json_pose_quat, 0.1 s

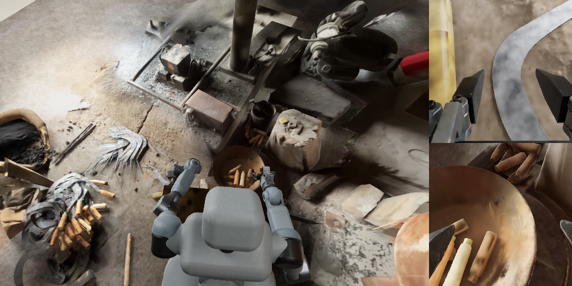R 534 -218 218, 80 10 -60, 14 -99 2, 101. L 461 392 40, -6 59 -81, 99 11 1, 53. Camera -121 39 1639, 50 3 -87, 8 -100 1
{"right": {"position": [0.534, -0.218, 0.218], "rotation": [0.021, -0.891, -0.067, -0.449], "gripper": 0.101}, "left": {"position": [0.461, 0.392, 0.040], "rotation": [0.230, -0.632, -0.709, -0.210], "gripper": 0.053}}

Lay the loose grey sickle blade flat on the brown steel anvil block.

{"left": {"position": [0.457, 0.394, 0.020], "rotation": [0.233, -0.631, -0.711, -0.207]}}
